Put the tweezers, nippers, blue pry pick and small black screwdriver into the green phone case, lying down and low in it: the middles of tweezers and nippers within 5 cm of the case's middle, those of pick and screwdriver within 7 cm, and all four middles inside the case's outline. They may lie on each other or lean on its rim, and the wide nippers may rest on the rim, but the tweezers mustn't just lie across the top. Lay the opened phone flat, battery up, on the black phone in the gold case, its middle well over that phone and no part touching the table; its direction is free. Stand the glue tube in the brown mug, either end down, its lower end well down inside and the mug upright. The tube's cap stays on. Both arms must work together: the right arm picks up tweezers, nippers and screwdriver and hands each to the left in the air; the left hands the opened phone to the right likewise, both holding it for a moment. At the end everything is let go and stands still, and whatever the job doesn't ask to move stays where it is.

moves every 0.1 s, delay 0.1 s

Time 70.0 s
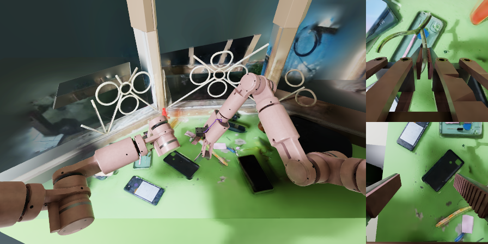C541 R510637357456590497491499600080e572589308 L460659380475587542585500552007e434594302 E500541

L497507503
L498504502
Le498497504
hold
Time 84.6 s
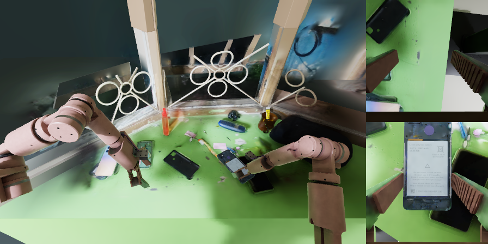C541 R562661353478590538587500549072e584622268 L470639334534594503509500400080e387590317 E500541

R544508498500522500490e505505486
R535510498500517499490e505504489
R526512498500512499490
R515513498499507500490
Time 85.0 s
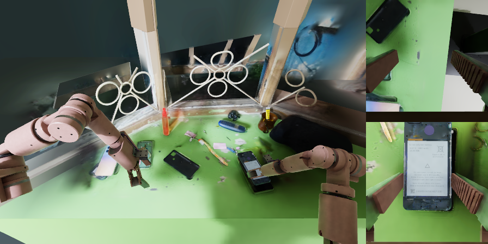C541 R578664353490590543597500524072e585624263 L470639334534594502509500400080e387590317 E500541

R506514499499503500490 Le502504498
R502512500 Le502505498
R500510499
R500506500
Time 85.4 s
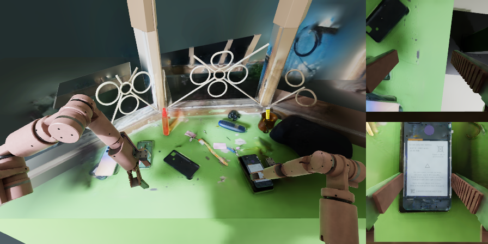C541 R583670353493590543599500516072e586624260 L470640333533594502509499400080e387591316 E500541

R500504500
R500502500501500500514
R500501500500500500510
R500501499500500500509
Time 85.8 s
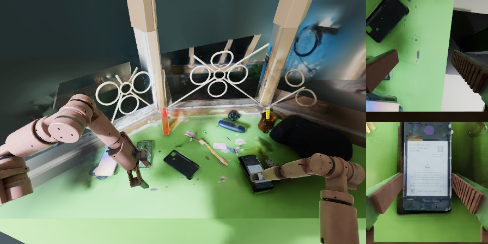C541 R583672353493590543599499516074e586625258 L470640333533594502509499400080e387591316 E500541

hold
hold
hold
hold
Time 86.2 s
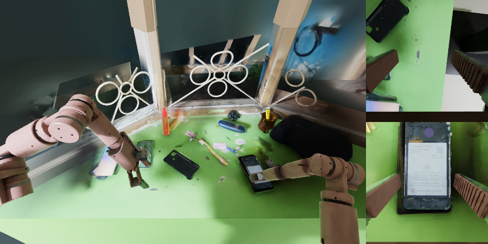C541 R583672353493590544599499516079e586625258 L470640333533594502509499400080e387591316 E500541

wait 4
R500498499
R500496498
R501492497
R501488495
R502481491
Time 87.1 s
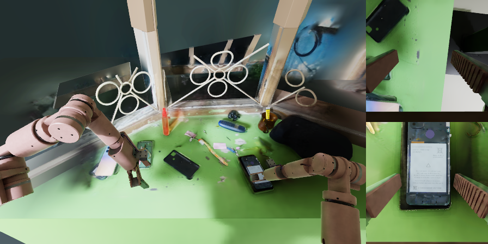C541 R583670352493590544599499517079e586625258 L470640333533594502509499400080e387591316 E500541

R502476489
R503471487
R503467485
R503470488
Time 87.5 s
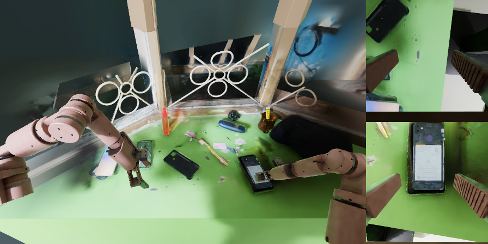C541 R583660346493590543599500516079e585624260 L470640333533594502509499400080e387591316 E500541

R503473490
R502481493
R501488497e508500511
R501495498e508501507
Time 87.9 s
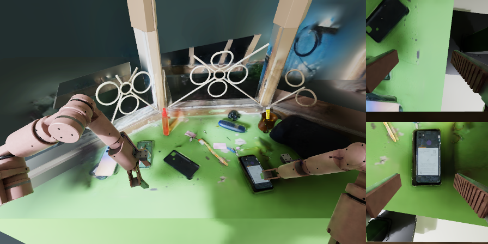C541 R584648341493590543599500516080e585624266 L470640333533594502509499400080e387591316 E500541

R502499500
hold
hold
hold
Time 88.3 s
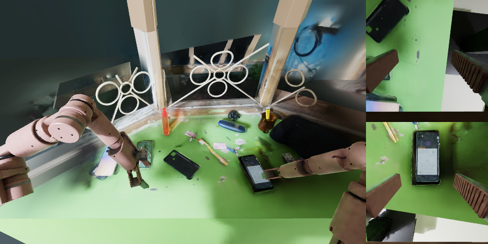C541 R585647341493590544599500516080e587624267 L470640333533594502509499400080e387591316 E500541

hold
hold
hold
hold
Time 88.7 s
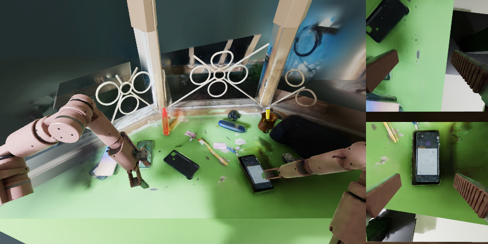C541 R585647341493590544599500516080e587624267 L470640333533594502509499400080e387591316 E500541

hold
hold
hold
hold
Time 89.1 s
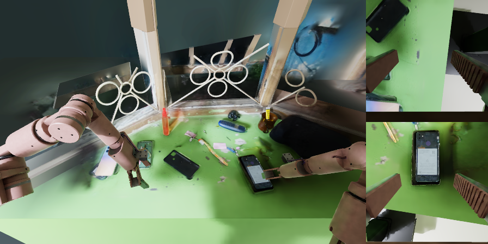C541 R585647341493590544599500516080e587624267 L470640333533594502509499400080e387591316 E500541

hold
hold
hold
hold
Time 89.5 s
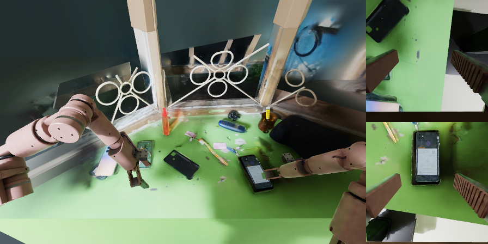C541 R585647341493590544599500516080e587624267 L470640333533594502509499400080e387591316 E500541

done
